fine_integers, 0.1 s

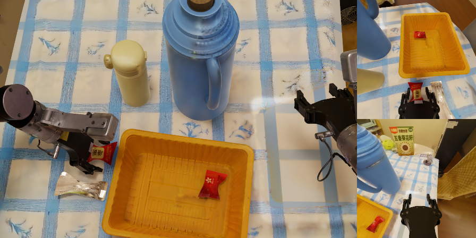R 465 -230 183, 81 15 -57, 20 -98 3, 54. L 402 199 24, -8 -44 -90, -99 17 0, 56. Camera 149 -10 849, 38 4 -93, 1 -100 -4
46538,-23011,18278,-27101,-2971,-14211,5376,40190,19860,2449,17740,-21096,4124,5573

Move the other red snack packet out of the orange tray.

45701,-22045,17796,-26908,-5583,-13954,5122,40511,20219,4948,17805,-21107,4178,5568
